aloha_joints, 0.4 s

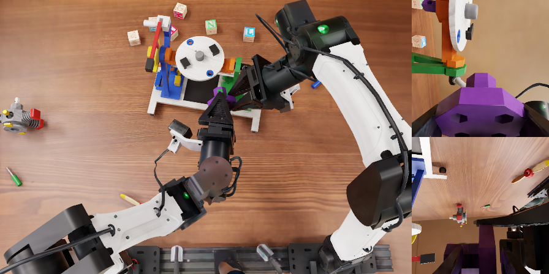R joints 17 108 100 -77 -47 105, 320 -23 227, -15 72 -67, -99 -12 10, 31. L joints -58 85 31 50 -49 -100, 311 3 224, 99 -14 -5, 6 10 99, 58. Camera 37 35 886, 30 0 -95, -1 -100 -1
[-1.009, 1.489, 0.541, 0.871, -0.862, -1.748, 0.62, 0.289, 1.890, 1.749, -1.344, -0.821, 1.826, 0.33]

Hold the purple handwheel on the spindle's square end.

[-1.009, 1.489, 0.541, 0.871, -0.862, -1.748, 0.48, 0.293, 1.852, 1.718, -1.329, -0.796, 1.832, 0.32]
